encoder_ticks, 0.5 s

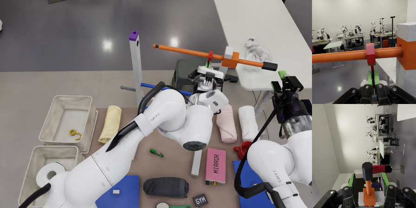R joints 5 -42 1 -138 42 188 50, 510 -428 604, 100 2 -1, -1 1 -100, 53. L joints -48 27 -5 -60 89 142 -85, 619 -213 554, 97 -25 0, -25 -97 0, 5. Camera 3 -10 1233, 55 0 -84, -1 -100 0
2106,1569,2063,477,2529,4182,2615,53,1507,2359,1986,1363,3064,3659,1082,5

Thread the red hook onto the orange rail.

2106,1569,2063,477,2529,4182,2615,54,1501,2370,1984,1380,3060,3652,1090,0
